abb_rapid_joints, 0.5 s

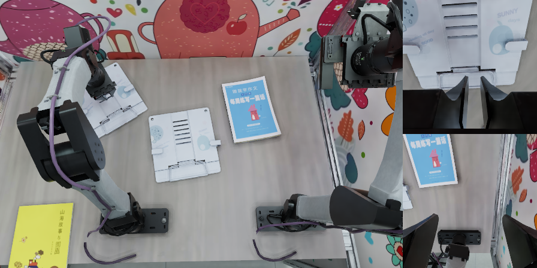R joints -12 85 110 -87 -6 -11, 276 -278 319, 48 1 -88, 1 -100 0, 87. L joints 14 107 82 -45 -5 -16, 386 330 89, 31 17 -93, 51 -86 2, 16. Camera -23 28 810, 35 0 -94, -2 -100 -1
T_ROB_R: MoveAbsJ [-11.8,85.4,110.5,-86.9,-5.8,-10.9], vmax, fine, tool0;
T_ROB_R: g_MoveTo 87.0;
T_ROB_L: MoveAbsJ [13.7,107.4,82.3,-44.7,-5.1,-16.2], vmax, fine, tool0;
T_ROB_L: g_MoveTo 16.1;

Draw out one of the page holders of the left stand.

T_ROB_L: MoveAbsJ [13.2,107.4,81.6,-41.6,-8.4,-18.5], vmax, fine, tool0;
T_ROB_L: g_MoveTo 15.7;
